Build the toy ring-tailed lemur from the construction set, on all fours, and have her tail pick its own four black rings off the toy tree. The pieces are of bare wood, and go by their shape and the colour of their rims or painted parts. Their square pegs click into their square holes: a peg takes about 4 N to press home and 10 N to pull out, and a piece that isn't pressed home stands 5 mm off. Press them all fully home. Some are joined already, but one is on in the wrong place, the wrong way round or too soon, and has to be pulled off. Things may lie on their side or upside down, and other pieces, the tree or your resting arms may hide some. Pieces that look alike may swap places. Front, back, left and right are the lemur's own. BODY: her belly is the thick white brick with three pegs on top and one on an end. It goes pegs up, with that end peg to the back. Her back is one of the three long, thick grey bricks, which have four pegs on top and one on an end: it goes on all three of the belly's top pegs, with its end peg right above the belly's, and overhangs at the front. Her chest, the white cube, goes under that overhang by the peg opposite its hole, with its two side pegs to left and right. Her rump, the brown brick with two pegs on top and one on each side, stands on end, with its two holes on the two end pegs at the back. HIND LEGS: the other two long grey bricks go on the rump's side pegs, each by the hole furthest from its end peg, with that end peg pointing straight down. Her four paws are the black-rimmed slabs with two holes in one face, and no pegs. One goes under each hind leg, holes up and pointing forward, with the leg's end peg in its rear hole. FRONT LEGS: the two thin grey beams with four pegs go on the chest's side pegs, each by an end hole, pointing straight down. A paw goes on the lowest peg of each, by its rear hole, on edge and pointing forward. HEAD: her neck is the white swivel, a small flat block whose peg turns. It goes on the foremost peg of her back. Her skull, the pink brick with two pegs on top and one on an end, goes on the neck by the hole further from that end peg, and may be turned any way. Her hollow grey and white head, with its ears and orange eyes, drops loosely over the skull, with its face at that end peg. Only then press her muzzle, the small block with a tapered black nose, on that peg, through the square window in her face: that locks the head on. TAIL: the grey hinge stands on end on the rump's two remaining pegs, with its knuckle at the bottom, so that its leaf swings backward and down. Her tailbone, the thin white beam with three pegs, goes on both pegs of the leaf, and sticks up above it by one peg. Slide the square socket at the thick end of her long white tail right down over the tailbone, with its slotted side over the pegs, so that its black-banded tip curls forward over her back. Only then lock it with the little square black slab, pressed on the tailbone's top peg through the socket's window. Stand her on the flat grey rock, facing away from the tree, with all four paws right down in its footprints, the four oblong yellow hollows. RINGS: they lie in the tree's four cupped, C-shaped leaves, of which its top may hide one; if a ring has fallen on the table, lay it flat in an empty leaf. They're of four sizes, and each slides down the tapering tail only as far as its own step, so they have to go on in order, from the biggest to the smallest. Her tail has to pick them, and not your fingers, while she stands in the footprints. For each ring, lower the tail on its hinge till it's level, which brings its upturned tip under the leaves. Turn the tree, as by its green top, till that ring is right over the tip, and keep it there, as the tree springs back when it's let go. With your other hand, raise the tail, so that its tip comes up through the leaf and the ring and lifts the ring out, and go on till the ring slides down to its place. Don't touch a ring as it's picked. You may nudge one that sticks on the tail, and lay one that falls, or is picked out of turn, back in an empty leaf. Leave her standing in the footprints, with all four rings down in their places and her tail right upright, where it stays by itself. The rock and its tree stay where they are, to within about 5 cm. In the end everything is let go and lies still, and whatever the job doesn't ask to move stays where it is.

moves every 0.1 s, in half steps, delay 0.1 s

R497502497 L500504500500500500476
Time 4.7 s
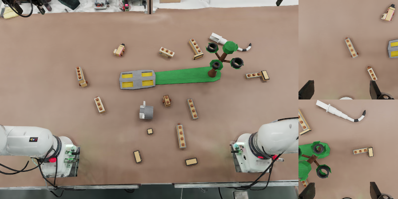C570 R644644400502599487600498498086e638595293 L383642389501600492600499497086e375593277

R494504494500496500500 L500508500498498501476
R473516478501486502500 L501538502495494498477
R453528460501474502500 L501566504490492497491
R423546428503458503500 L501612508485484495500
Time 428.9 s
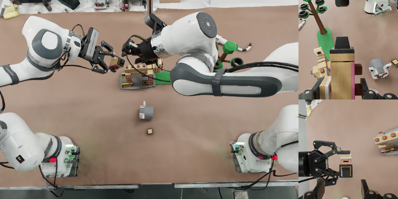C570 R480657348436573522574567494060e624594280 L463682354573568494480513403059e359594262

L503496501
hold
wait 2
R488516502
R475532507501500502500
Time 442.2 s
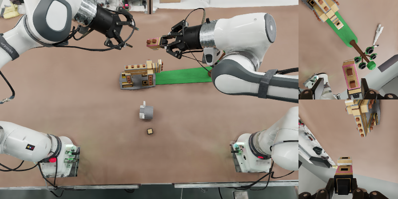C570 R513646359432562538479533408030e649593266 L488642361570571509533457584060e377594255

L537522520481478501500
L525520523492488501500
L516514522496492501500
L507506519
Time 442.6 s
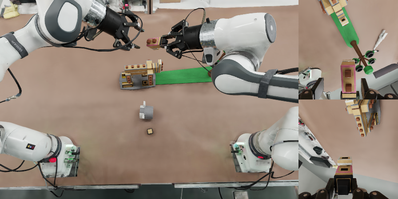C570 R513646359432562539478533408030e649593266 L494645361569572508524467591060e379593258

L500500517
L497496516
L497496514
L497498514
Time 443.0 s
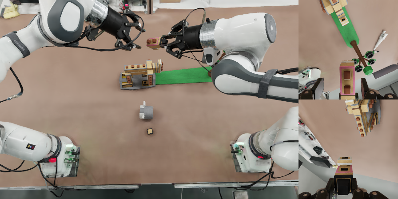C570 R513646359431562539478534408030e649593266 L495646362569572508523468592060e379593260

L498500513
L498500513
L498500513
L497500514
L497500514
L498500511
L500500511
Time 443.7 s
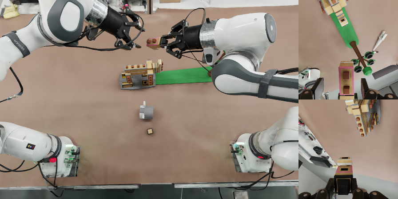C570 R513646359431562539478534408030e649593266 L494646362569572508523468592060e380593260

L499500509
L501500508
L500500506
L500500506
L500500506
L500500506
L500500506
L500500506
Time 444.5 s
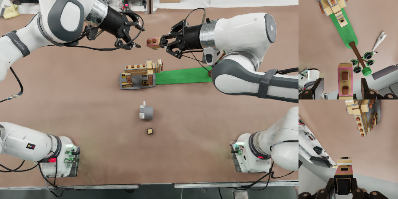C570 R513646359431562539478533408030e649593266 L494646363568572509522467592060e380593260

L501500504
hold
hold
hold
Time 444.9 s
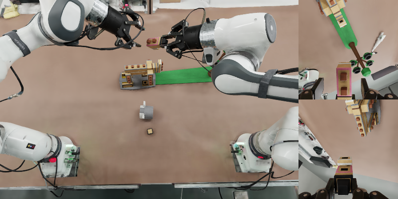C570 R513646359431562539478533408030e649593266 L494646364568572509522467592060e380593260

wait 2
L515516501502500499500
L531530504
L539540503504500499500
L539544503
L524534502
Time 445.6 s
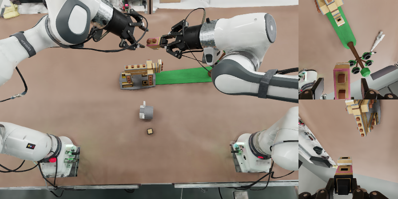C570 R513646359431562539478533408030e649593266 L499649364569572511522466591060e381593262

L517528500
L512522498
L514518497
L514518497
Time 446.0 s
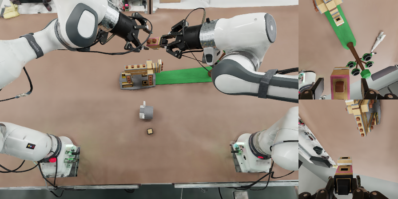C570 R513646359431562539478534408030e649593266 L502653365569572511521466591060e383593266

L511516496
L511516496
L511516496
L511514496
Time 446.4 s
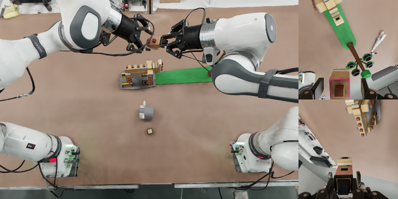C570 R513646359431562539478534408030e649593266 L504655366569572511521466591060e384593267

L509512497
L507510495
L507508495
L504504494
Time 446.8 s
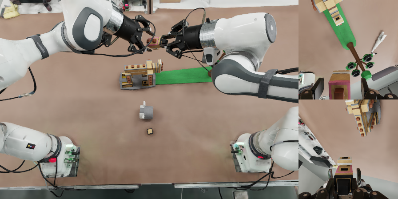C570 R513646359431562539478534408030e649593266 L505656366569572511521466591060e384593268

L504504494
L502502495
L502502495
L502502495
L502502495
L502502495
L502502495
L501504497
L499504498
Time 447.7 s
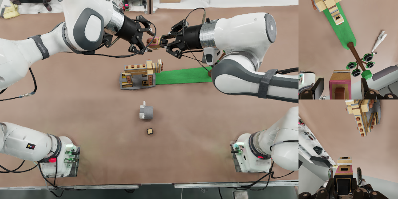C570 R513646359431562539478534408030e649593266 L505656365569572511522465591060e384593268

L498504501
L496504501
L496502501
L496502499
L496502499
L496502499
L496502499
L496502499
L496502499
